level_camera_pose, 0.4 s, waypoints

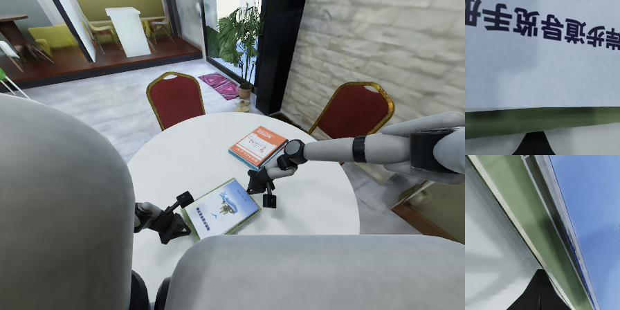R 60 564 340, -50 86 -6, -85 -51 -13, 0. L -151 567 192, 56 83 0, 55 -37 -74, 0. Base. Camera 590, 0 72 69, 100 0 0
R515641335450586494415449487000 L462642298556583500555463426000 B500500500

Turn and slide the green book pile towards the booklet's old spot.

R507640334448584486419446478000 L465640297558581507560463429000
